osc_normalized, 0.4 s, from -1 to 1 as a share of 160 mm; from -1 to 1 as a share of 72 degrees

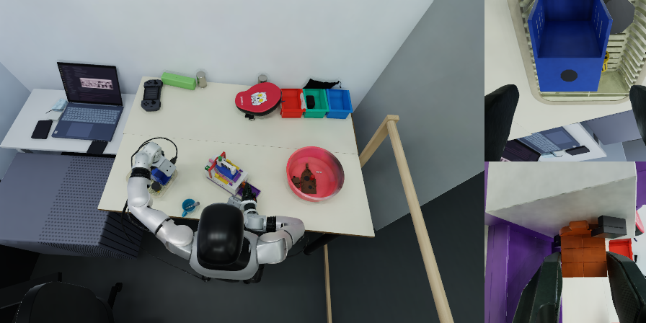R 296 -54 46, 94 19 -29, 32 -22 92, 29. L 327 329 137, 12 22 -97, -90 44 -1, 73. Camera -127 -45 1083, 47 1 -88, 6 -100 2

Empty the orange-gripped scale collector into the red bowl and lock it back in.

[-0.001, -0.004, -0.001, 0.000, 0.000, 0.000, 0.62, 0.000, 0.000, 0.000, 0.000, 0.000, 0.000, -0.79]
